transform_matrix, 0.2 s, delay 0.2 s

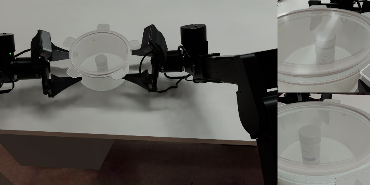R 479 32 43, 0 98 -21, 100 -1 -2, 88. L 451 177 44, 36 -91 -21, -93 -37 2, 88. Camera -19 -54 606, 58 7 -81, 12 -99 0
right matrix: 0.022 1.000 0.005 0.479 0.213 -0.009 0.977 0.032 0.977 -0.021 -0.214 0.043; gripper: 0.088
left matrix: 0.094 -0.930 0.356 0.451 -0.189 -0.368 -0.911 0.177 0.978 0.018 -0.210 0.044; gripper: 0.088

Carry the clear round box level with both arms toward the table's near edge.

right matrix: 0.024 1.000 -0.005 0.472 0.216 0.000 0.976 0.040 0.976 -0.025 -0.216 0.041
left matrix: 0.095 -0.933 0.348 0.448 -0.189 -0.360 -0.913 0.167 0.977 0.021 -0.211 0.043
